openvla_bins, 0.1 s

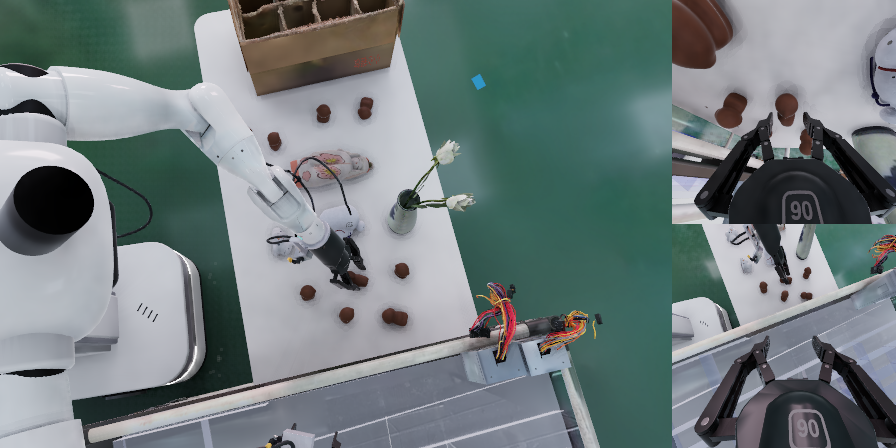R -38 383 928, 19 -26 95, 98 13 -16, 74. L 60 140 1308, 44 49 76, 29 -87 40, 53. Camera 1333, 0 -24 -97

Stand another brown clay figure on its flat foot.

128 128 128 128 128 128 192 129 129 130 128 128 128 141
